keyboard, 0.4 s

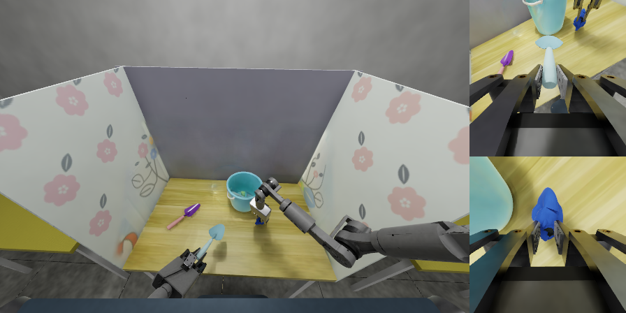R 147 795 435, 15 96 23, 73 5 -68, 21. L -130 676 220, 25 71 66, 85 17 -50, 21. Base. Camera 877, 0 63 77, 100 -1 0

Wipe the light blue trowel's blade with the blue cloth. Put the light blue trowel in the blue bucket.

R> d27 f18 s12 k1 e2 l3 x3 L> x21
